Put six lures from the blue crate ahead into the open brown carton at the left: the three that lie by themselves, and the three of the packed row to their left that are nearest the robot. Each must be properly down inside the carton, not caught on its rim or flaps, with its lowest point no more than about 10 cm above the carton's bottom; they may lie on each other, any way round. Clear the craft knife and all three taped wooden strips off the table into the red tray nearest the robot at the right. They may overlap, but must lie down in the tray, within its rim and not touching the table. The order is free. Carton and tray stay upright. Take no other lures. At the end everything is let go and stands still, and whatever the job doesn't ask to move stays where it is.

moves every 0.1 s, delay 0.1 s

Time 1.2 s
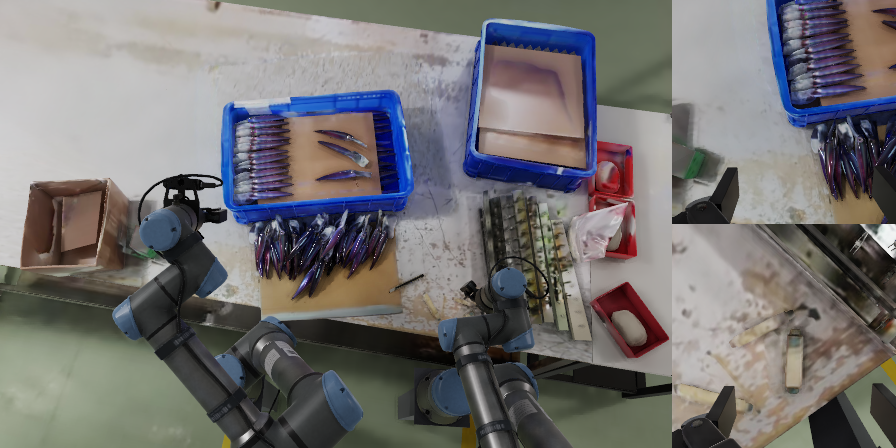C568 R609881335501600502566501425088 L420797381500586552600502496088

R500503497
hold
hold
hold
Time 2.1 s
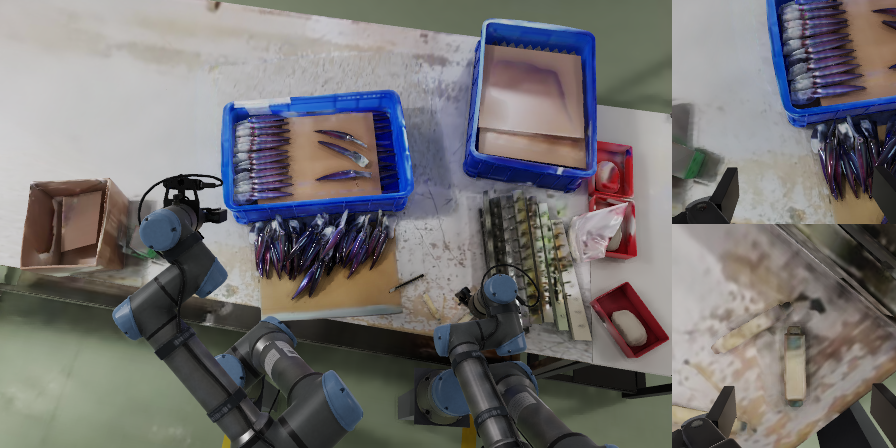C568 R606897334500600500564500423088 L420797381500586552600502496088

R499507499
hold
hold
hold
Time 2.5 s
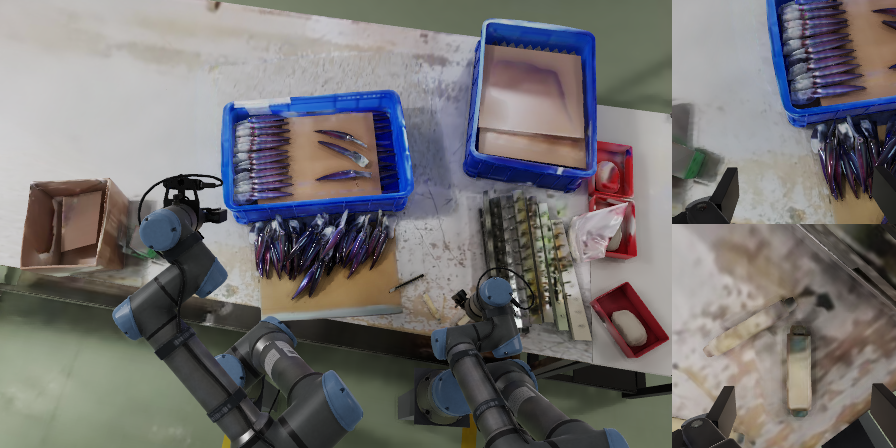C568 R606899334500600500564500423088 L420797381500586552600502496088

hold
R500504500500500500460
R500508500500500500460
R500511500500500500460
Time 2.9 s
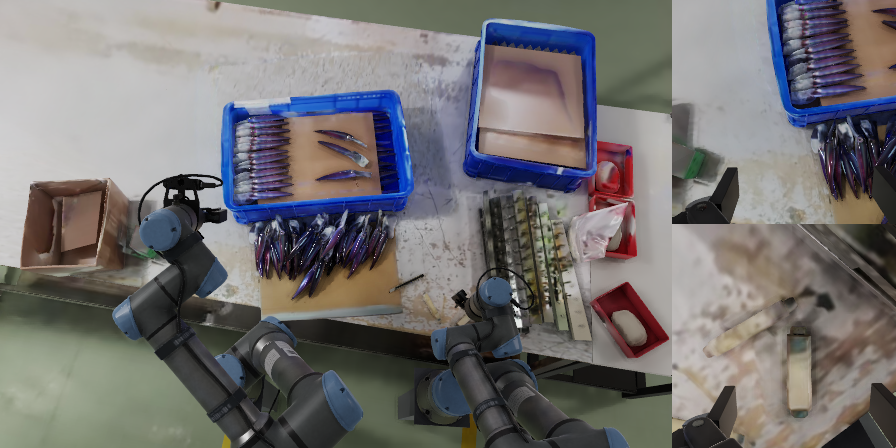C568 R606900334500600500564500423078 L420797381500586552600502496088

R500510499500500500463
R500510499500500500478
R499511499500500500485
R499507500
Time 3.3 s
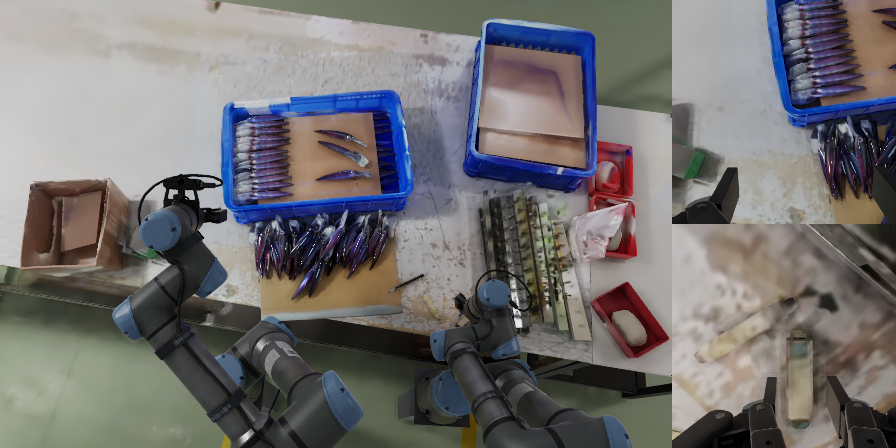C568 R606903334500600500564500423034 L420797381500586552600502496088

R500505500
R500503501
R500503501
hold
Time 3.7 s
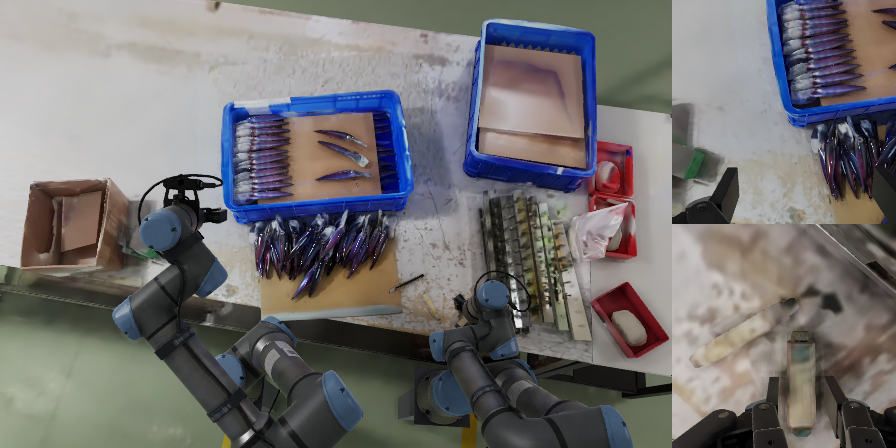C568 R606905334500600500564500423032 L420797381500586552600502496088

R500500500500500500468
R500499500500500500468
R500499500500500500470
R500499500500500500481
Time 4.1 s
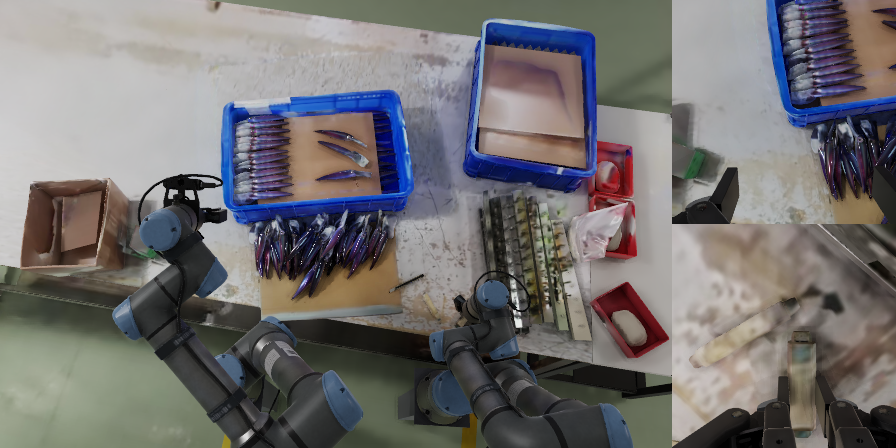C568 R606906334500600500564500423020 L420797381500586552600502496088

R500500500500500500481
R500500500500500500481
R500498500
R500496500
R500492501
R500489501
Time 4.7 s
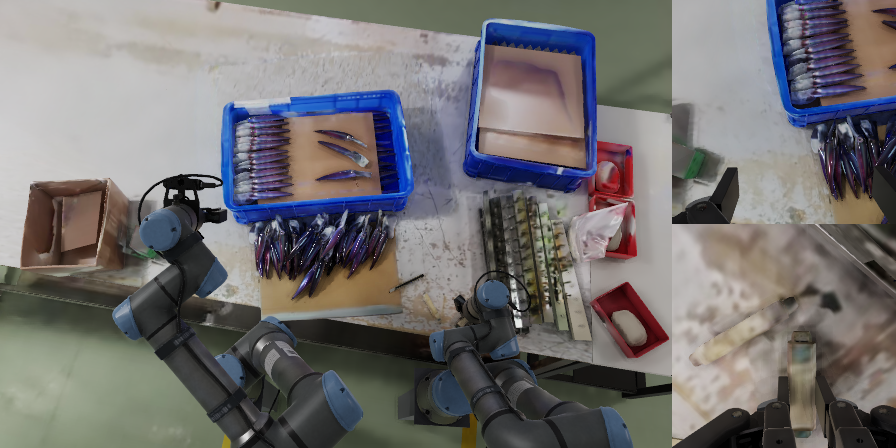C568 R606905333500600500564500423020 L420797381500586552600502496088

R500487501
R500487500
R500488500
R500488500
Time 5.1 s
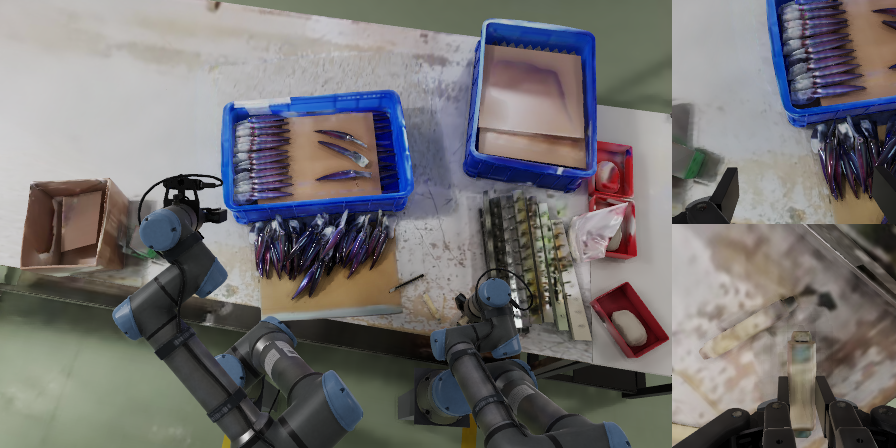C568 R606900334500600500564500423020 L420797381500586552600502496088

R500493500
R500497500
hold
hold
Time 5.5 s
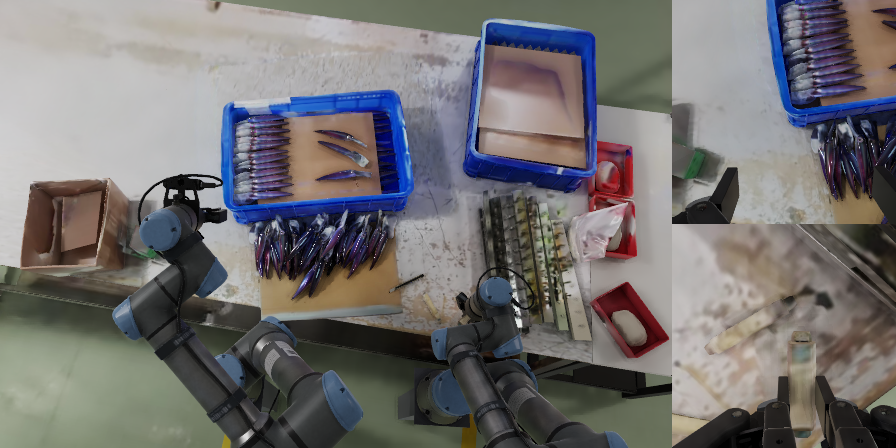C568 R606898334500600500564500423020 L420797381500586552600502496088

R502498502500502500490
R507492508500507500490
R516484518500515500490
R528477527500523500490
R541472534500530500490
R555468538500536500490
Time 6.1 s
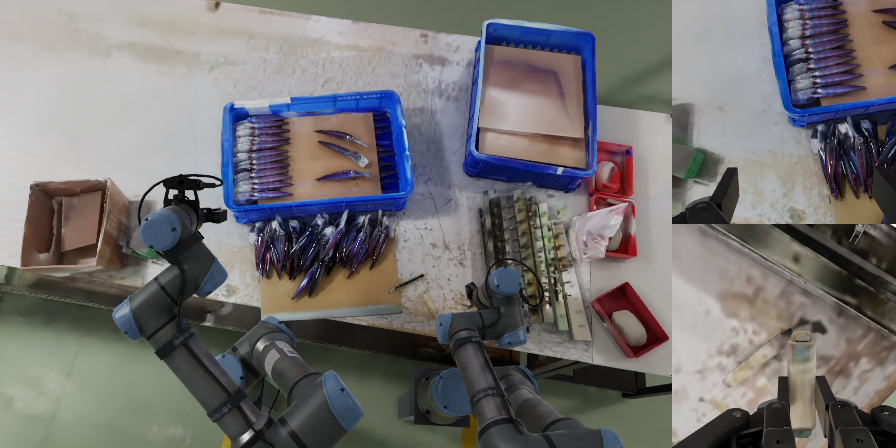C568 R614891342500600500542500409020 L420797381500586552600502496088

R570467538500541500490
R586469534500544500490
R601473526500546500490
R613477515500547500490
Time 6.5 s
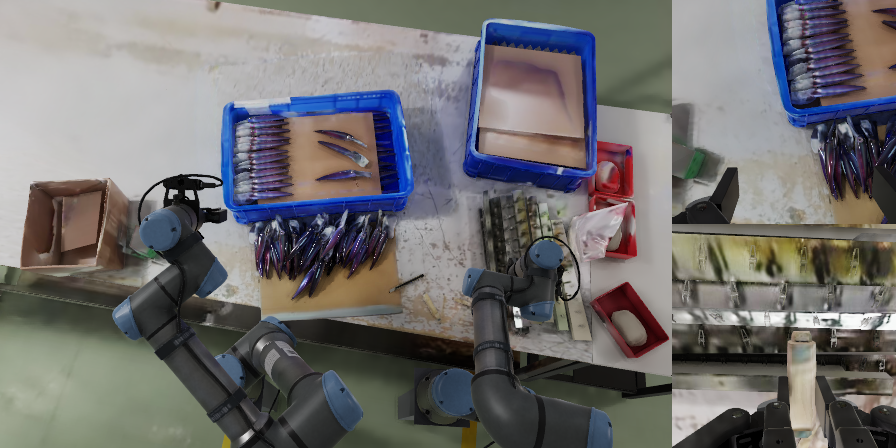C568 R644879356500600500489500401020 L420797381500586552600502496088

R620482501500548500490
R623487486499546500490
R620492472499544500490
R612496461500540500490
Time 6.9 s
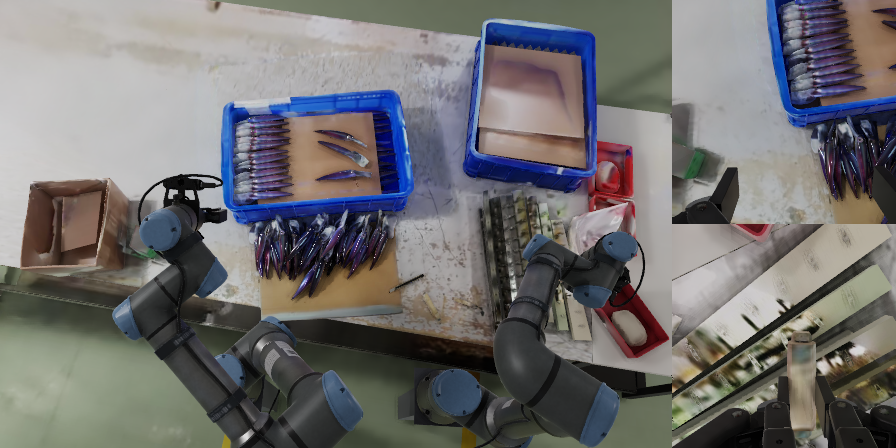C568 R688873354500600500436500423020 L420797381500586552600502496088

R597499455500535500490
R580501455500528500490
R559502463500521501490
R536502475500513500490
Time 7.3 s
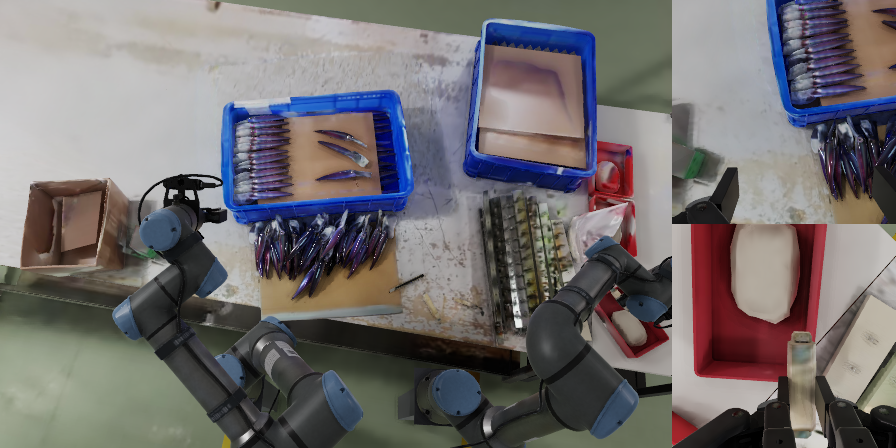C568 R717873340500600500413500451020 L420797381500586552600502496088

R515502489500506500490
R503501497
hold
hold
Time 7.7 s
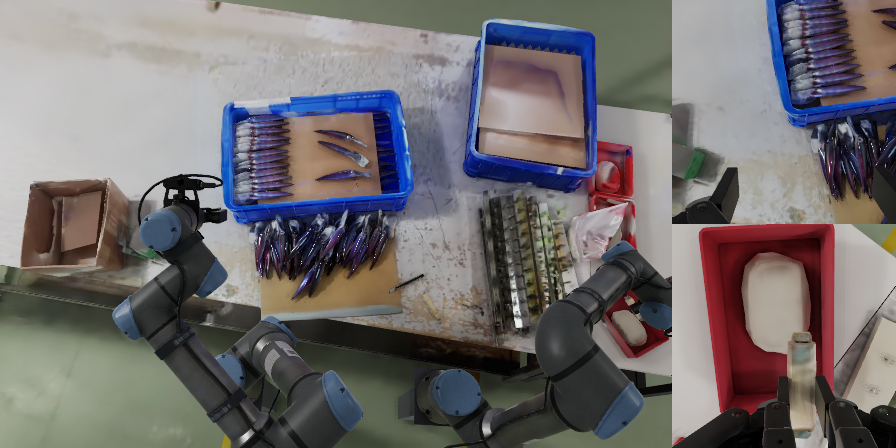C568 R723874336500600500409500458020 L420797381500586552600502496088

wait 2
R501502501500497500490
R501505502500492500490
R501507503500487500490
R501509504500484500490
R501512505500481501490
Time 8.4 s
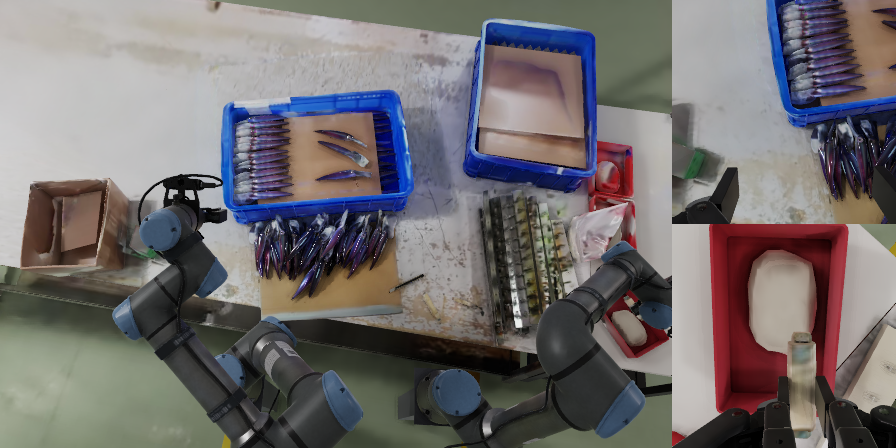C568 R724875336500600500414500449020 L420797381500586552600502496088

R501515506500477500490
R501516507500475500490
R501516508500473500490
R501517507500471501490
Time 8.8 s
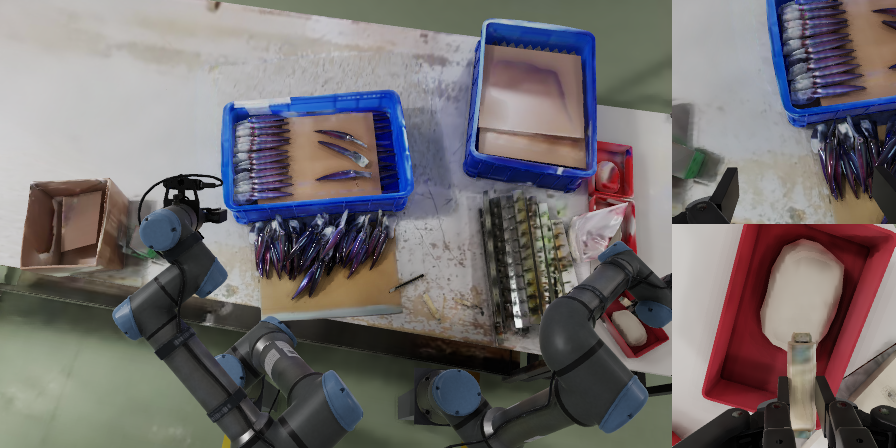C568 R724880338500600500432500427020 L420797381500586552600502496088

R501518508500469500490
R501518508500469500490
R500520508500469500490
R500520507500469500490
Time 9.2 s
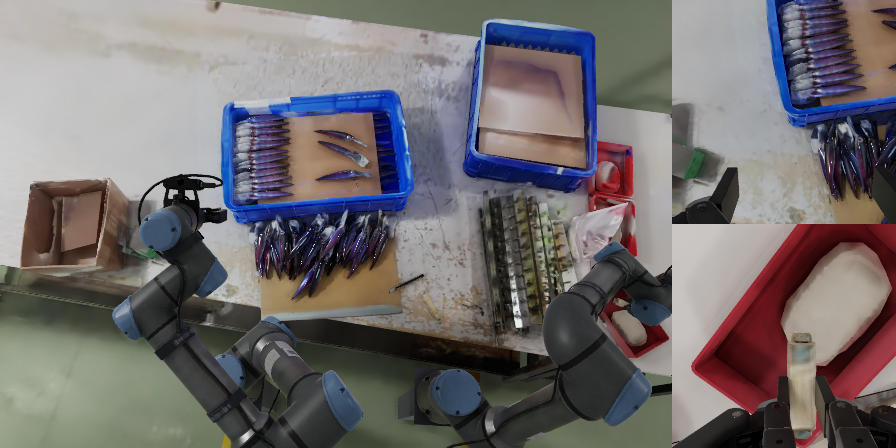C568 R725887341500600500464500407020 L420797381500586552600502496088

R500519507500469500490
R499518507500470500490
R499518506500471500490
R499517506500473500490
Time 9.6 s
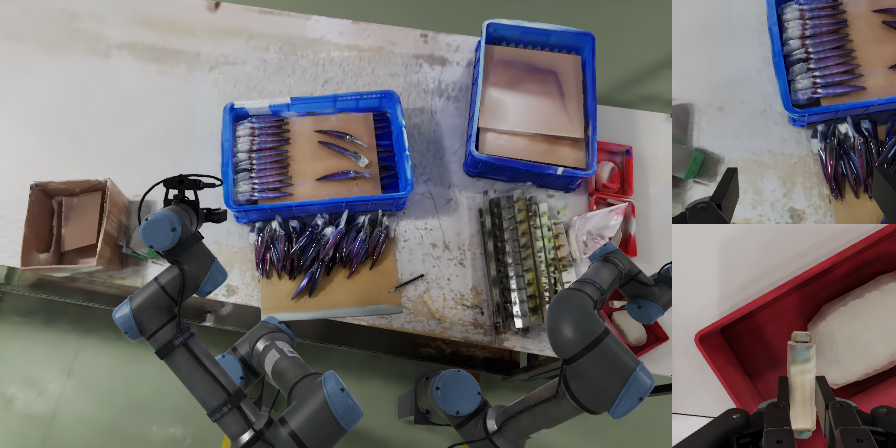C568 R725893343500600500502500400020 L420797381500586552600502496088

R499516505500476500490
R499514505500478500490
R499512504500481500490
R499510504500484501490
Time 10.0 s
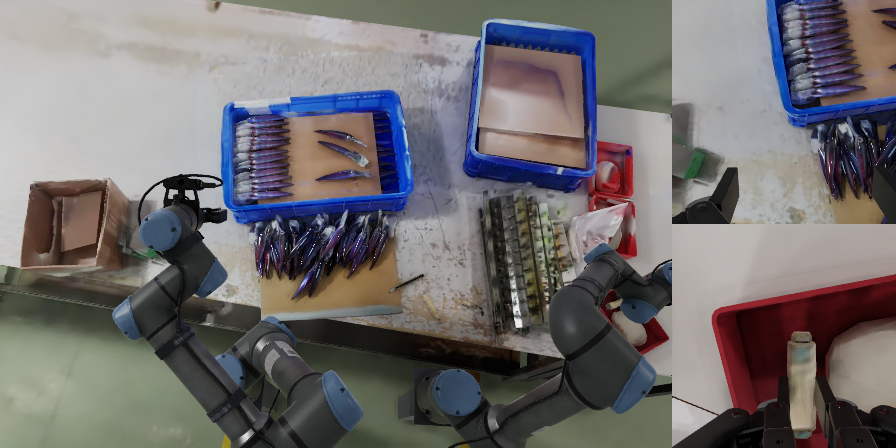C568 R725899345501600500535500406020 L420797381500586552600502496088

R499507502500489501490
R499504502500493500490
hold
hold
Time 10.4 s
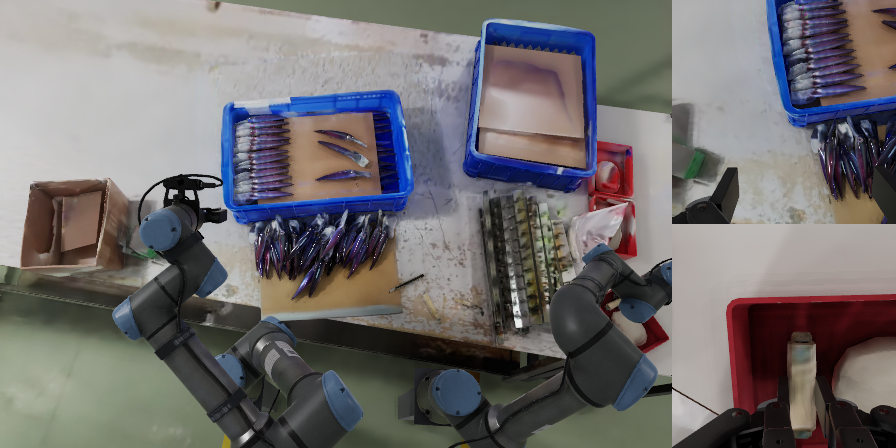C568 R725901346500600500544500410020 L420797381500586552600502496088

hold
hold
hold
R500499500500500500514
R500498500500500500508
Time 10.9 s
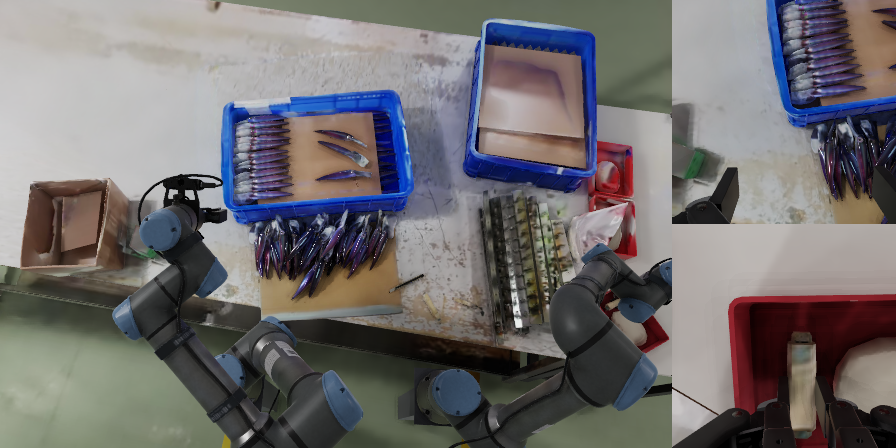C568 R725901346500600500545500410020 L420797381500586552600502496088

R500493500500500500508
R500487500
R501483501500500500508
R501484501500500500508
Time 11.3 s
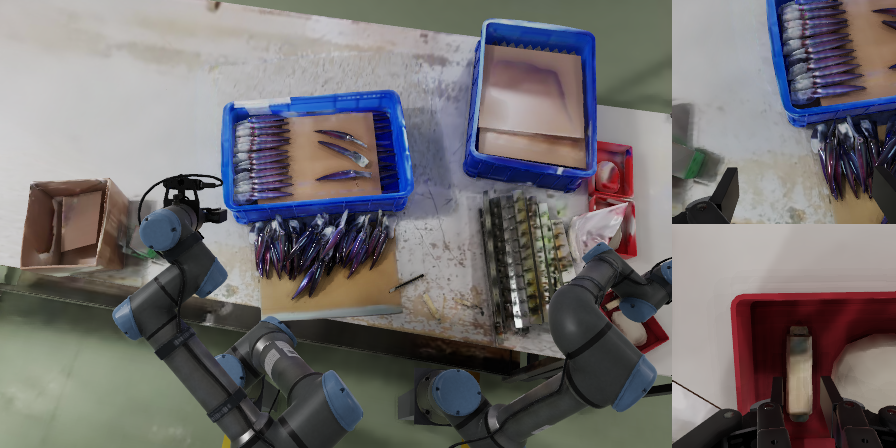C568 R724899346500600500545500410027 L420797381500586552600502496088

R501485501500500500508
R501485501
R501484501
R501485501
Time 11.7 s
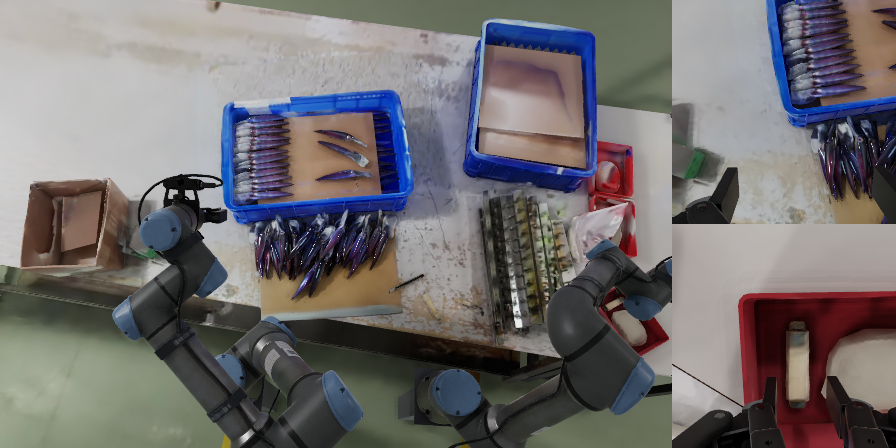C568 R724894346500600500545500411035 L420797381500586552600502496088

R500485500
R501485500
R501489501
R501495501
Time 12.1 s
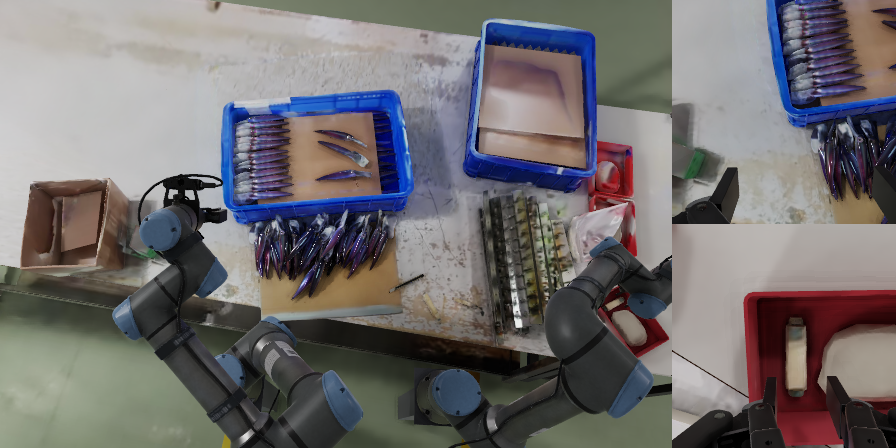C568 R724889346500600500545500411035 L420797381500586552600502496088

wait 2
R497498503500498500500
R487495510500493500500
R471491520500486500500
R453488528500478500500
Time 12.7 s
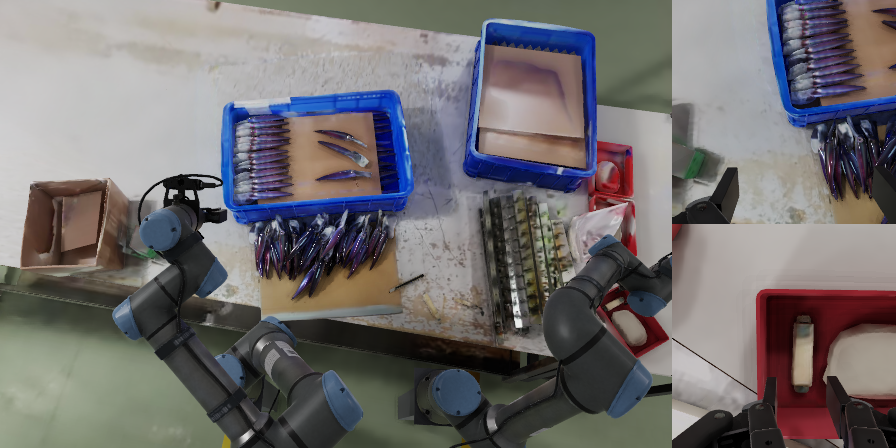C568 R722887348500600500549500413035 L420797381500586552600502496088

R439485534500471500500
R426484536500464500500
R415484534500459500500
R406485529500455500500
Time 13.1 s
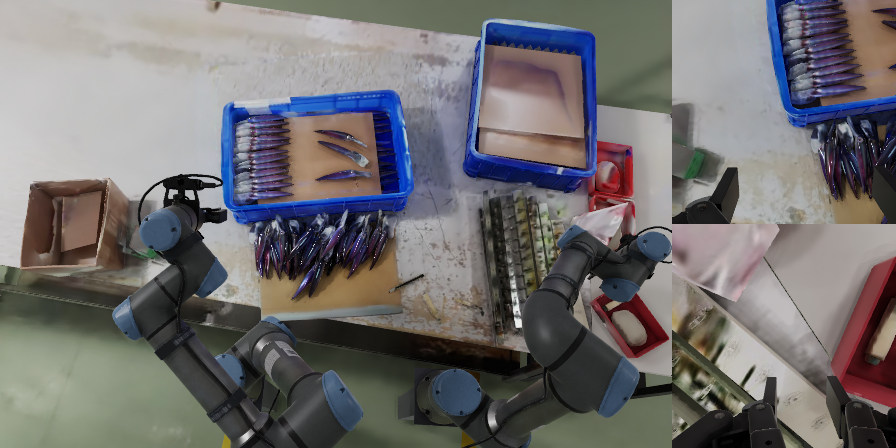C568 R699882360500600500578500438035 L420797381500586552600502496088

R401487522501452500500
R399490514501450500500
R400494504500449500500
R403498495500448500500
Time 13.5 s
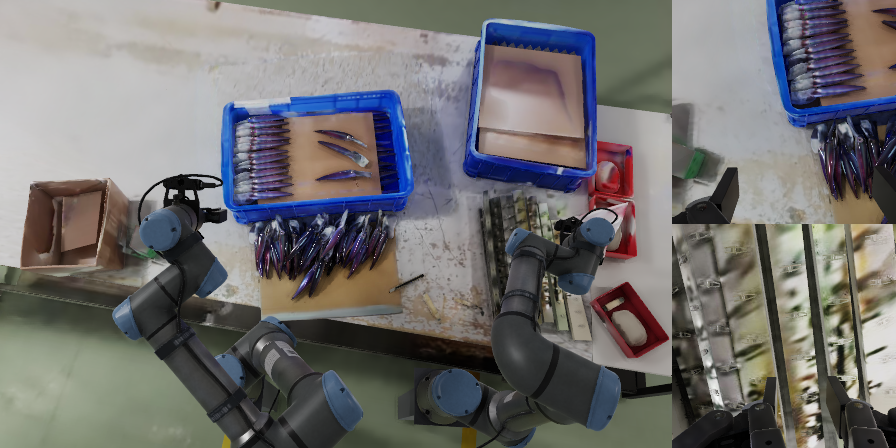C568 R662878367500600500600500494035 L420797381500586552600502496088

R409502486500449500500
R417506479500450500500
R427509476500453500500
R438511473500456500500
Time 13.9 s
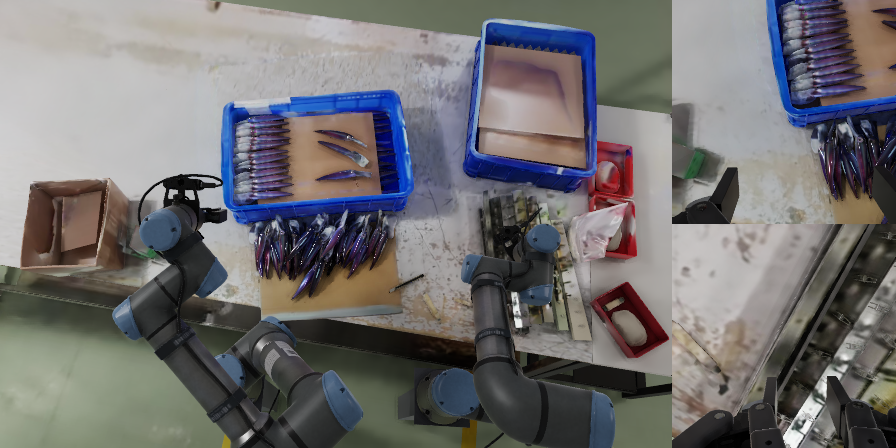C568 R630879361500600500583500556035 L420797381500586552600502496088

R449513472500461500500
R459513474500466500500
R468512478500472500500
R478509484500479500500
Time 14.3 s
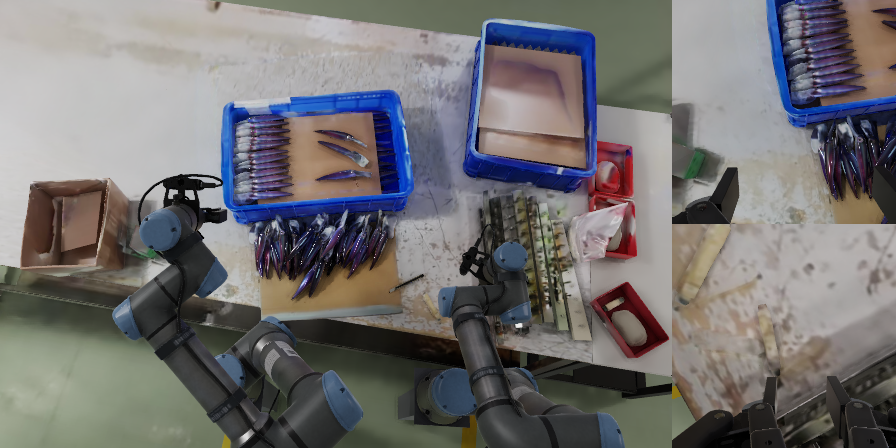C568 R612883351500600500547500588035 L420797381500586552600502496088

R488506490500487500500
R495503495500494500500
R499501498
hold
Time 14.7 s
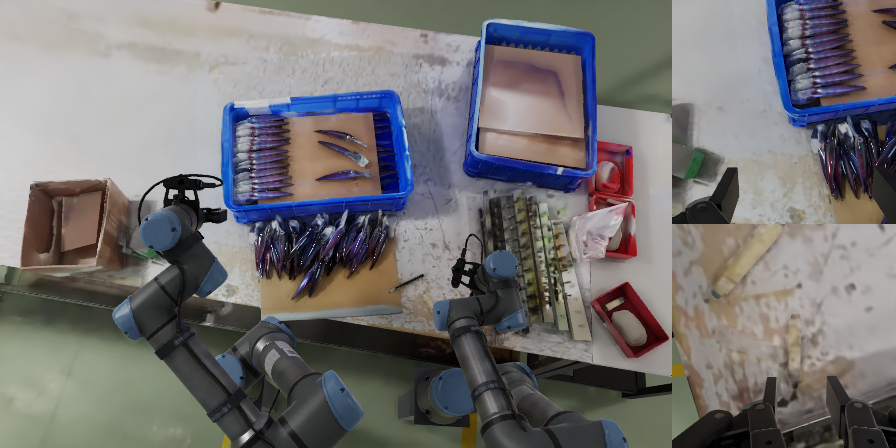C568 R607885348500600500533500594035 L420797381500586552600502496088

hold
hold
R500506501
R500519502500501500500
R500534503500502500500
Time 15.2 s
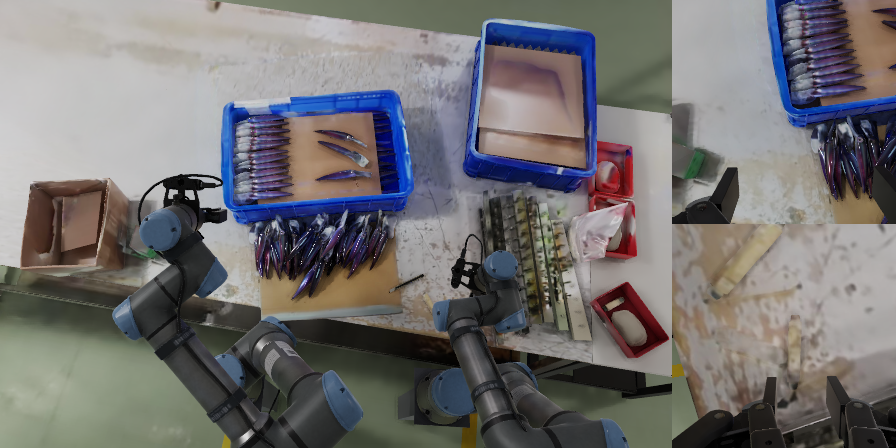C568 R607886348500600500533500594035 L420797381500586552600502496088

R500542500499503500500
R500540498499503500500
R500528497
R500514498
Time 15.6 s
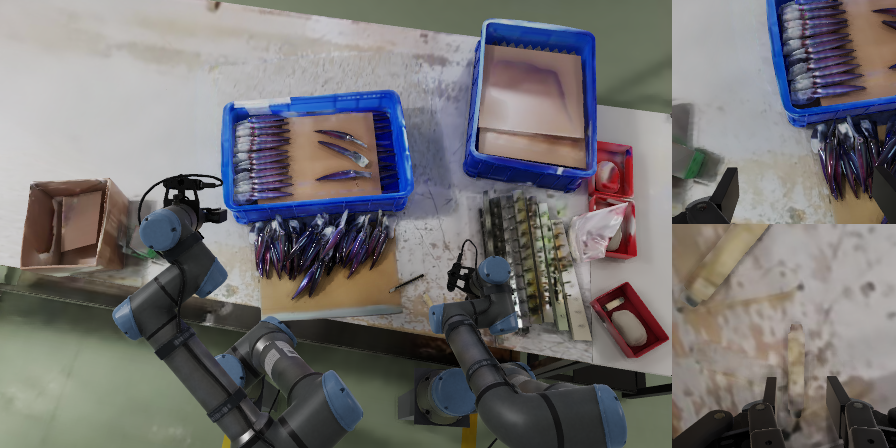C568 R607901348500600500536500593035 L420797381500586552600502496088

R500503499
hold
hold
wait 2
R500502500500500500490
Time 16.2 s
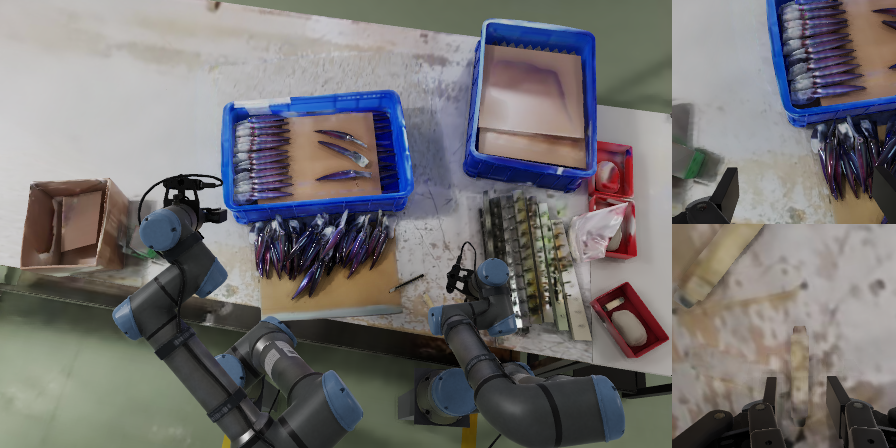C568 R607902347500600500536500593035 L420797381500586552600502496088

R500503500500500500490
R500505500500500500491
R500504500
R500504500
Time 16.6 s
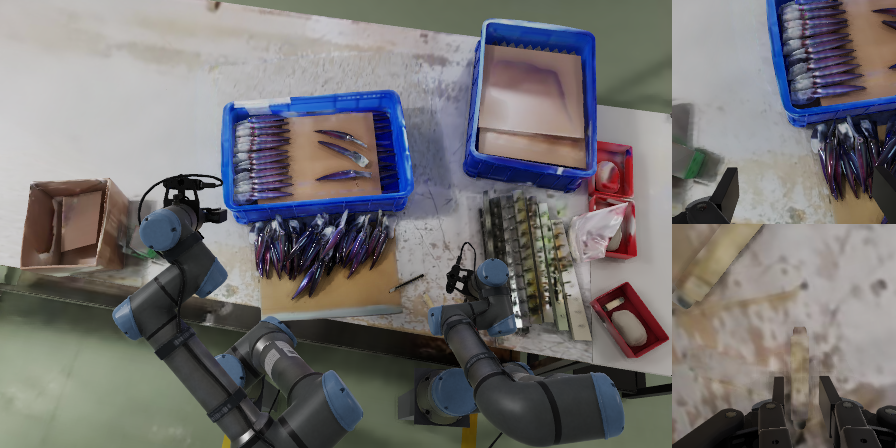C568 R607903348500600500536500593026 L420797381500586552600502496088

R500503500
R500503499
R500503499
R500503500
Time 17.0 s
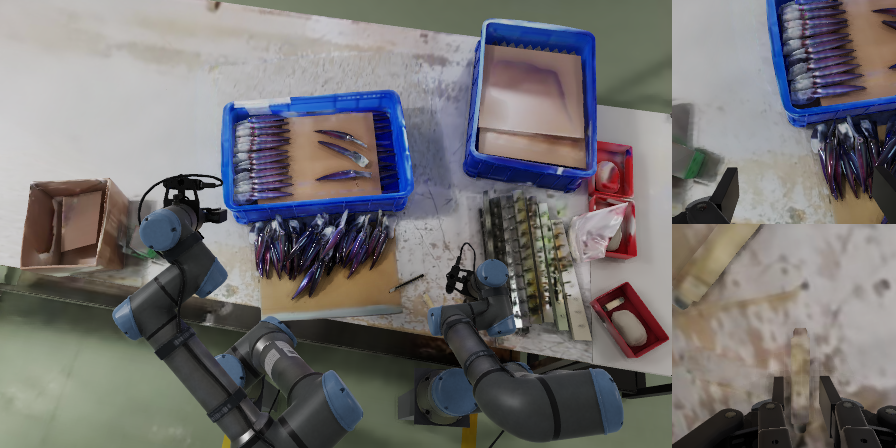C568 R607904347500600500536500593026 L420797381500586552600502496088

R500503500
R500503500
R500503499
R500503500
